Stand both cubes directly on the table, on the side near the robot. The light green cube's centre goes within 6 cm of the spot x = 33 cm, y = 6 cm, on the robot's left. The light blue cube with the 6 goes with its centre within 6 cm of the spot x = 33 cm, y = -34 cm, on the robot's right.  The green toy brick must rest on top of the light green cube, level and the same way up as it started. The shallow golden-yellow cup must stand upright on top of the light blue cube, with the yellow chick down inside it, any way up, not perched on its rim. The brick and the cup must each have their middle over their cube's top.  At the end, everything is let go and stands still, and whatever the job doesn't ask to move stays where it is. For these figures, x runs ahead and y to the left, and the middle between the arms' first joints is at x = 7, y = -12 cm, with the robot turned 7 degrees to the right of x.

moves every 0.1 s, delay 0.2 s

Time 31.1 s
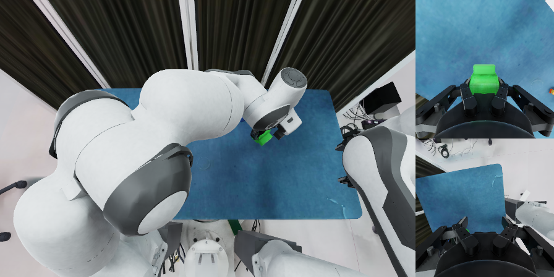C568 R594642287500600500484500401085e556556175 L553685330501600499421500438060e469563270

L458492483
L455491483
L454491483
L449491481
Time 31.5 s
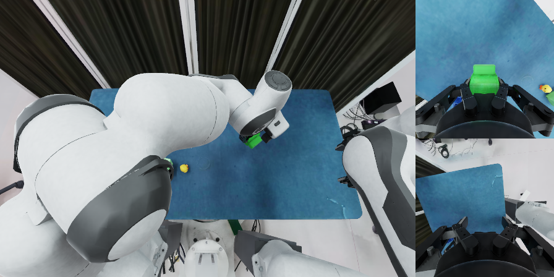C568 R594642287500600500484500401085e556556175 L542683327501600498421499438060e464557264

L458493484
L456492483
L455492482
L450492481
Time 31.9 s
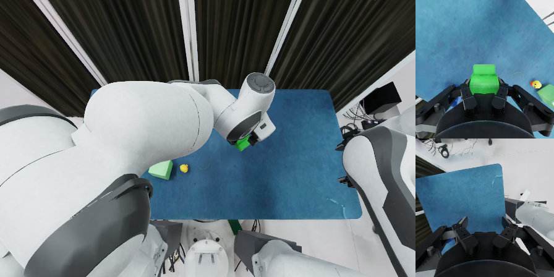C568 R594642287500600500484500401085e556556175 L531682324501600498421499438060e459553258

L459493485
L457493485
L455493484
L449493483
